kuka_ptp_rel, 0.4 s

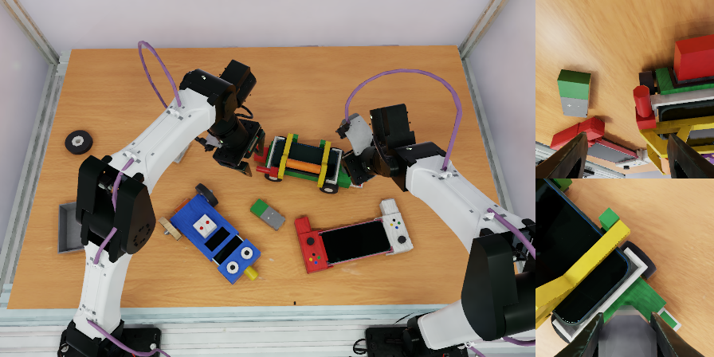R joints 11 95 61 -27 -10 -16, 381 -195 89, 43 26 -86, 52 -85 0, 30. L joints -30 132 119 -74 23 -93, 368 22 103, -14 -37 -92, 89 -45 4, 52. Camera 0 -3 863, 40 -1 -92, -1 -100 1

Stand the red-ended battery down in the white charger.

R: GRIP(15.5)
L: PTP_REL {A1 0.61, A2 6.82, A3 9.00, A4 -2.10, A5 -0.83, A6 -4.13}
L: GRIP(52.4)
